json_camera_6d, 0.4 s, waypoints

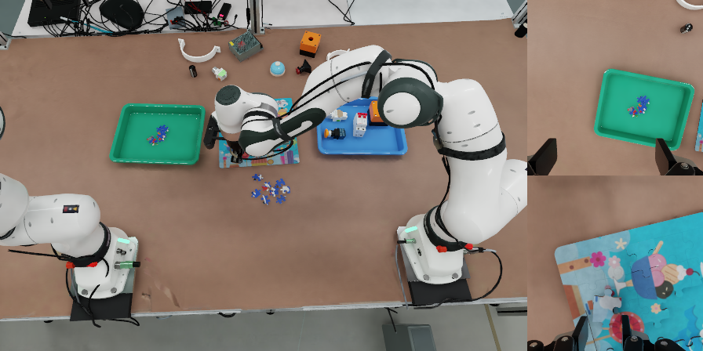R -86 -72 1182, 2 41 91, 16 -90 40, 35. L -505 -440 832, -3 41 91, 99 -12 8, 90. Camera 1076, -1 -41 -91
{"right": {"position": [-0.086, -0.072, 1.182], "rotation": [-0.987, -0.135, 0.083, 0.157, -0.904, 0.398], "gripper": 0.035}, "left": {"position": [-0.505, -0.440, 0.832], "rotation": [-0.142, -0.904, 0.402, 0.989, -0.119, 0.081], "gripper": 0.090}}

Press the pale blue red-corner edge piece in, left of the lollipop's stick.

{"right": {"position": [-0.097, -0.074, 1.186], "rotation": [-0.969, -0.220, 0.114, 0.247, -0.883, 0.398], "gripper": 0.035}, "left": {"position": [-0.505, -0.440, 0.832], "rotation": [-0.142, -0.904, 0.402, 0.989, -0.120, 0.082], "gripper": 0.090}}
